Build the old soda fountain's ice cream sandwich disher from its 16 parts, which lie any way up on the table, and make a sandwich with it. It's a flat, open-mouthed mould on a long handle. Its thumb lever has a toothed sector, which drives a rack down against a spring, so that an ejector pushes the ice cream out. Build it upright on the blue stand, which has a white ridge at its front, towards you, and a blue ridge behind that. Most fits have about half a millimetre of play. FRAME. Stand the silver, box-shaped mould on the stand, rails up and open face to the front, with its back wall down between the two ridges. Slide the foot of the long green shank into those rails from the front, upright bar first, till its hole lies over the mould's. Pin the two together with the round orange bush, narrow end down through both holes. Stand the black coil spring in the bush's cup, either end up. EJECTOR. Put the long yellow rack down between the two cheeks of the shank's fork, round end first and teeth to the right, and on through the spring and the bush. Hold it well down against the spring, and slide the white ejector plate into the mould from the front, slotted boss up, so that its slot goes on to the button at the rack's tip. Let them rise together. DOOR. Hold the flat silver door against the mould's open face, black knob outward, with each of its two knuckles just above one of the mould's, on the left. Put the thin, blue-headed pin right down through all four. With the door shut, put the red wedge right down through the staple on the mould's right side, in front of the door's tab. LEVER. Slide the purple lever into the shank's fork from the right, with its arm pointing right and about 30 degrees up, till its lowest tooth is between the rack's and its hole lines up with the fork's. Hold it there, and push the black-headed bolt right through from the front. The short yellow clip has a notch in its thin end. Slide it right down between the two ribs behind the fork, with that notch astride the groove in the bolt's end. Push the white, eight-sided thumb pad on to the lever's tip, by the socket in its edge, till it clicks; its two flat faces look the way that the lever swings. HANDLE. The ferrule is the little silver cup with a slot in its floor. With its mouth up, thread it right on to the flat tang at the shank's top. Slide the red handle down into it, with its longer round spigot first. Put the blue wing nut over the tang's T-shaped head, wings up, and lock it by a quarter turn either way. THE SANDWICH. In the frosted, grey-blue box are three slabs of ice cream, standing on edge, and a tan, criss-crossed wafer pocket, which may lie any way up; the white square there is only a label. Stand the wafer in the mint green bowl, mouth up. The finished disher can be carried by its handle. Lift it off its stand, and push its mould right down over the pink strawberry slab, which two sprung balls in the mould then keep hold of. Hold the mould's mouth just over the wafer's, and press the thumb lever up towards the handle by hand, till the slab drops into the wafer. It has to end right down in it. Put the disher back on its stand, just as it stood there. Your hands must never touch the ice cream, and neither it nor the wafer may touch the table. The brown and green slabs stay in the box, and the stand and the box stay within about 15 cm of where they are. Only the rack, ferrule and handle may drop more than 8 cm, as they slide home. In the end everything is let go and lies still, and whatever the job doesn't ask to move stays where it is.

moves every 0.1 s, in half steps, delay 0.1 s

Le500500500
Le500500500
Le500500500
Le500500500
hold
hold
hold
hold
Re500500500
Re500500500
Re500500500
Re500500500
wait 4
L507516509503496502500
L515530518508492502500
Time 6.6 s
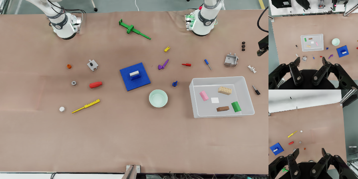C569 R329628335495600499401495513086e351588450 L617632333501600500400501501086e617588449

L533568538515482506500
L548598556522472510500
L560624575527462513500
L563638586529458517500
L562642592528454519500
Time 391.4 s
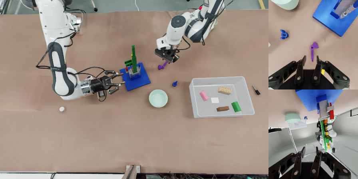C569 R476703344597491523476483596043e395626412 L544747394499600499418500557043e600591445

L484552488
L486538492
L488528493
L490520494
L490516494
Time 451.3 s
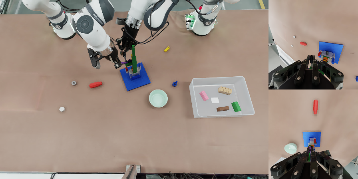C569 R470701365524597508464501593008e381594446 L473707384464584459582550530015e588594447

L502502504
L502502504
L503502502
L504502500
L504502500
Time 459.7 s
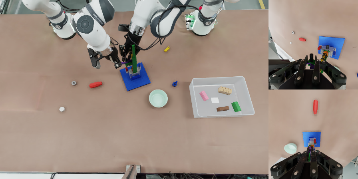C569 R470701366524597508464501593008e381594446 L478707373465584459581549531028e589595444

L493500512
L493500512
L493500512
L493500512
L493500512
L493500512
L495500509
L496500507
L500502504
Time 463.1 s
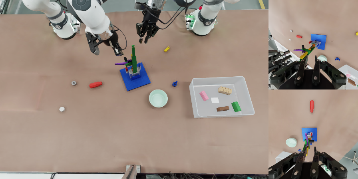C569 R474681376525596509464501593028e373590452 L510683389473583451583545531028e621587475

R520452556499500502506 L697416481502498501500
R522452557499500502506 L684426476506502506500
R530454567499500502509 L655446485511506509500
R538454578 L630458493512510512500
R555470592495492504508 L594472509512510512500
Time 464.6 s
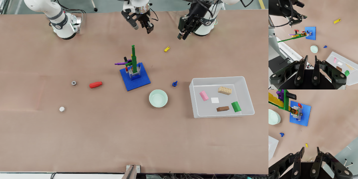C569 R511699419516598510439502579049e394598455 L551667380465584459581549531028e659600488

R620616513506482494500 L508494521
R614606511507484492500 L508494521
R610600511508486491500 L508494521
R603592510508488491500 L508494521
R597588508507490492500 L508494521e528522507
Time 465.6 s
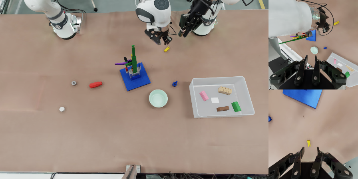C569 R539730422516598514431501572049e420625449 L551666383463584460581550531028e663603490

R544536508508492495500 L502500497
R539532509508494495500 L503500495
R537532508508494495500 L503500495
R531528507506494497500 L503500495
R525526508506494497500 L503500495
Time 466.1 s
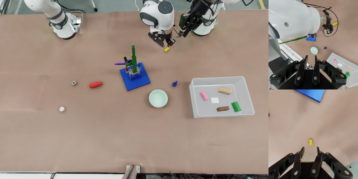C569 R544734423517597515430501571049e424632449 L551666383463584461581550531028e663603490

R521520508506494497500 L503500495
R517516507506494497500 L503500495
R514514508506494497500 L503500495
R512512507506496497500 L503500495
R511512509506496497500 L502500497
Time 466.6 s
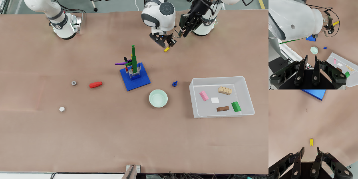C569 R545735423517597515430501571049e425634448 L551666383463584460581550530028e663603490

R511514509506496497500
R509514508506496497500
R509514508506496497500
R509514508506496497500
R509514508506496497500
R509514508506496497500
R509512505504496498500
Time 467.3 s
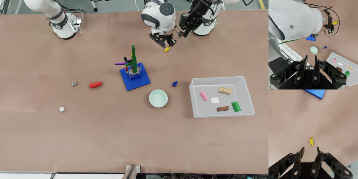C569 R546735424517597517429500571049e425635448 L552666383463584460581550530028e663603490

R507508500
R504504498
hold
hold
hold
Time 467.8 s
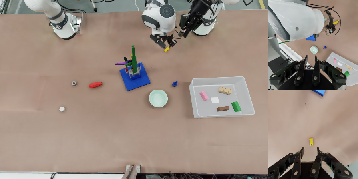C569 R546737424518597518428500570049e426636448 L552666383463584460581550530028e663603490

hold
R499508497
R499516497
R500536496
R501552494
R502562492
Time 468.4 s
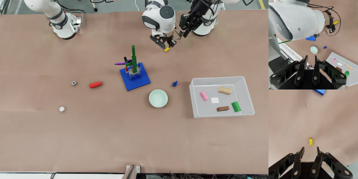C569 R546740424517597519428499569049e426638448 L552666383463584460581550530028e663603490

R508568491
R511560490
R512552491
R513538494
R513526494
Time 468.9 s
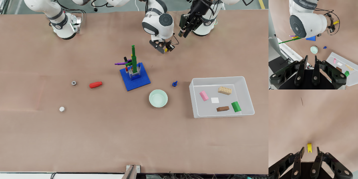C569 R545751424516597520428498569049e428643447 L552666383463584460581550530028e663603490

R513516494
R510510494
R510506494
R510504494
R510502494
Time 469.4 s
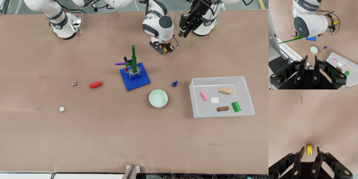C569 R546753424516597520428498569049e429646447 L552666383463584460581550530028e663603490

R509502493
R508502495
R508502495
R508502495
R508504495
R508504495
R508502495
R508502495
R508502495
R508502495
R508502495e501500503
R505504496e502500501
R502504497e500500500
Re500500500
hold
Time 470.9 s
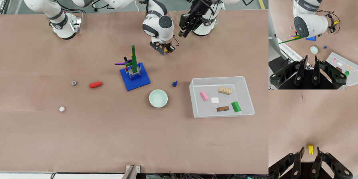C569 R547753424518597519428499570049e429646447 L552666383463584460581550530028e663603490

hold
hold
hold
hold
hold
hold
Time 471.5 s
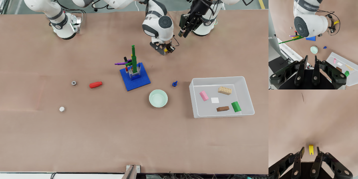C569 R547754423518597518428500570049e429646447 L552666383463584460581550530028e663603490

R497502501
R497504501
R499506502
R499508502
R500506500
R500506500
R500502500500500500460
R501500498500500500460
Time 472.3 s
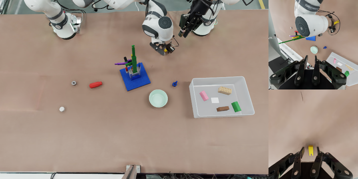C569 R547755423518597518428500570048e429647447 L552666383463584460581550530028e663603490

R501500498500500500460
R500500500500500500468
R500500500500500500483
R500500500500500500483
R500500500500500500483
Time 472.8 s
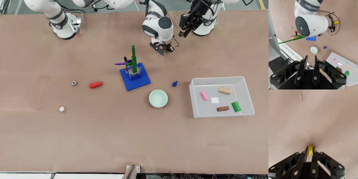C569 R547755424518597518428500570017e429645447 L552667383463584460581550530028e663603490

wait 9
R499494497
R499488497
R498466499
R497444501501500498490
R488406505504500493490
R475376511506500490490
R452348518512498484490
R433332523515498479490
R410324526521498473490
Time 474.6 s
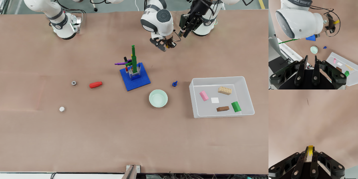C569 R548735423527594520428506569017e422632447 L552666383463584460581550530028e663603490

R393322525522498471490
R376334518523498469490
R367346512521498468490
R371374506520498470490
R381396502518500473490
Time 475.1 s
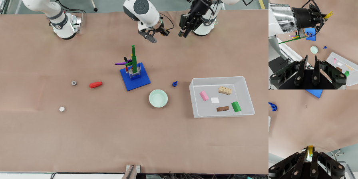C569 R532705424545583532428512569017e403607446 L552666383463584460581550530028e663603490

R399422498513500478490
R414438500513500482490
R425444502513500482490
R427444501516500481490
R421442496517500480490 Le508502491
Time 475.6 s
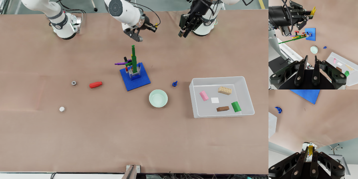C569 R518694421554576537430517569017e387595449 L552666383463584460581550530028e663603490

R415438491519500476490 Le508502491
R402434484518500473490
R395432478519500472490
R379430468519500467490
R372430462521500464490
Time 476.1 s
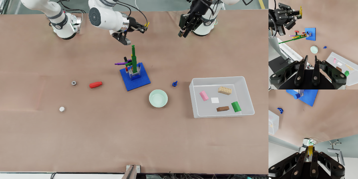C569 R502687416563565544431520569017e376591452 L551666383464584459581550530028e663602489

R364434455522500459490 L483498502501498498500
R361438448523500458490 L464496506
R369444446523502458490 L420492513499492497500
R380448443523502458490 L383492517499490495500
R397454446519502460490 L344490520500488493506e381422434
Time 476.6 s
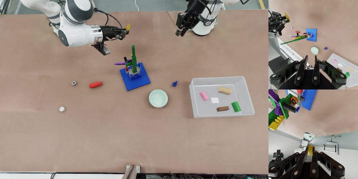C569 R475681405572545552434525571017e366588453 L544665385465584459580550533028e659599485

R412458448518502462490 L320492517500490493506e355418424
R434464454516504465490 L308494515501492494509
R449472456516504470490 L307494512503494495500
R467476465512504475490 L311494510505494496506
R479476469509502477490 L317492511508496498500
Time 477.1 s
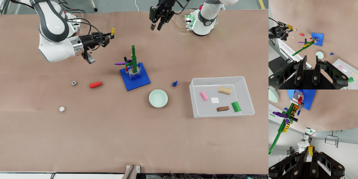C569 R459679397578530555437528573017e364589448 L511662391469585457580548537037e637589474

R489474471507502481490 L325492513512496500500
R496470472507504481490 L332492517515498502500
R499470474506504482490 L345494518519498504500
R501470475505504484490 L359494519519500504500
R503470479504504486490 L382496514520500502500
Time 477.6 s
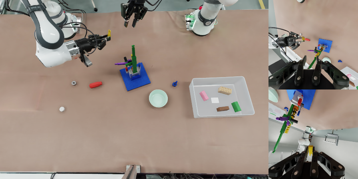C569 R455679396578526556438529573017e364590445 L481660395468586461579547539040e613586465

R505470480504504486490 L400496513520500502500
R507470481503504488490 L422496510517500503500
R508472482503504488490 L440496507514502504500
R508472482503504488490 L458498505512502503500
R508472482503504488490 L471498506511502502500
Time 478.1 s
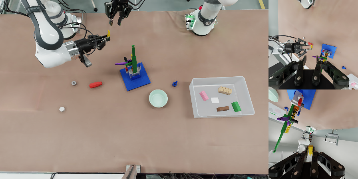C569 R455679395579525556438529573017e364590445 L466659397467588466578546543040e600588462

R508472482503504488490 L481500505511504502500
R508472482503504488490 L485500505509504501500
R505478484503504490490 L491502504509504501500
R503486490501502494490 L495502504509504501500
R503494495 L497502505509504501500
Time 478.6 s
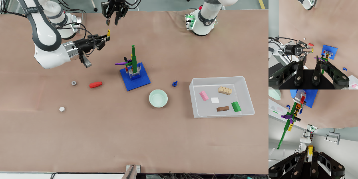C569 R456676393581521555441531574017e364590444 L464659397468588466578545544040e597588461

R504496500 L498502503509504501500
R504498500 L498502503509504501500
R503498502 L498504503509504501500
R503498502 L498504503509504501500
R503498502 L498504503509504501500
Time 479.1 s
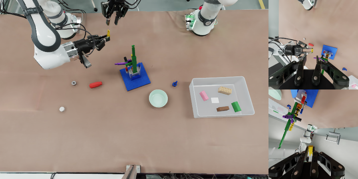C569 R456676393581521555441532574017e364590444 L464659397468589467578545544040e597588461

R503496502 L497502501506504501500
R503496502 L498502499504504500500
R503498502 L498502499504504500500
R503498502 L498502499504504500500
R503498502 L498502499504504500500
R503498502 L489518498503504502475
R503498502 L481534496503502502475
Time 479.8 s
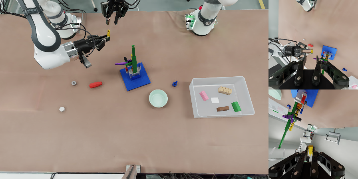C569 R456676393581521555441532574017e364590444 L463659398468589468578544544040e596589461

L474546494502502504475
L469550493501502505490
L473542495
L481534493
L486526492
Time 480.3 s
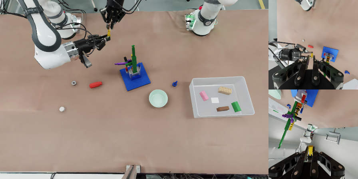C569 R456676393581521555441532574017e365590444 L459668397467589469579544543015e592590460

L490520489
L491516488
L491514488
L492514486
L492516486
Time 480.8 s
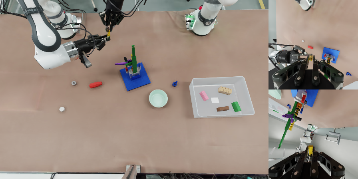C569 R456676393581521555441532574017e365590444 L458671397467589469579544542015e589591459

L491516483
L492510486
L495506488
L497500489
L497498489
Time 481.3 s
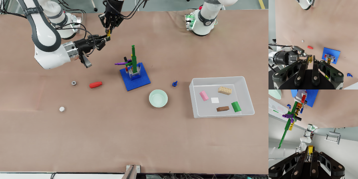C569 R456676393581521555441532574017e365590444 L457673396467589469579544542015e588591458

L497498489
L497498489
L497498489
L497498489
L498500492
hold
L501502503
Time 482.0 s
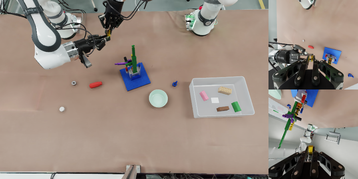C569 R456676393581521555441532574017e365590444 L457673394466589469578545543015e588591458

L499502506
L501502505
L501500505
L501500505
L501500505
L501500505
L501500505
L502500504
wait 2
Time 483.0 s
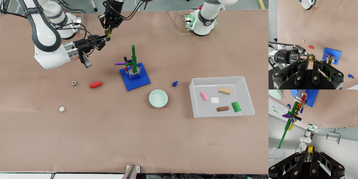C569 R456676393581521555441532574017e365590444 L457673395465589469578545544015e588592458

Le502500501
Le502500501
Le502500501
Le502500501
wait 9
L502500504
L502498504
L501498503
hold
hold
L501498503500500500485
L501498503500500500485
L501498503500500500485
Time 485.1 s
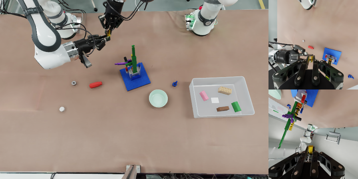C569 R456676393581521555441532574017e364590444 L457673395466589469578545544009e588592458

L499496502500500500491
L499496502500500500491
L499496502500500500491
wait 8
L500498500500500500514
L500498500500500500511
L500498500500500500511
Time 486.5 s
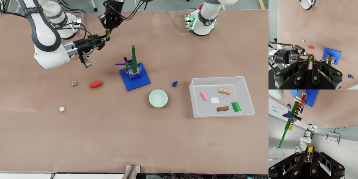C569 R456675393581521555441532574017e364590444 L457673395466589469578545543016e588591458

hold
R499502497 L502502497
R498502496 L502504497
R498502496 L502504497
R498502496 L502504497
R498502496 L502504497
R498502496 L501504498
R498502496 L501504498
R498502496 L501504498
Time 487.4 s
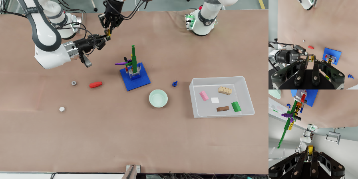C569 R456675393581521555441532574017e364590444 L457672395465589469578546543020e588591458

R498502496 L503504499
L502502501
L502500501
L503498502
L503498502
L503496502
L503496502501500498480
L503496502501500498480
L502496501500500500481
